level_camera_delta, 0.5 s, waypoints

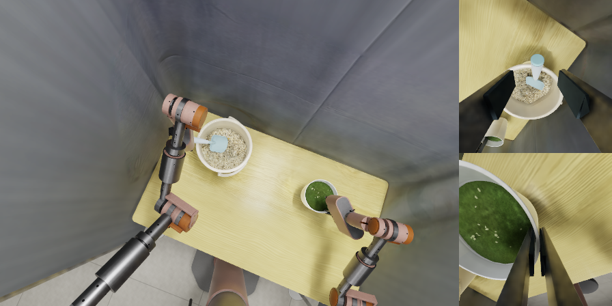R 387 976 -51, -5 99 10, 41 11 -91, 5. L -142 833 216, 0 100 0, -11 0 99, 52. Camera 1117, 0 98 18, 100 0 0

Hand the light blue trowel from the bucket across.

R469499499502500501495 L499526502500504500495
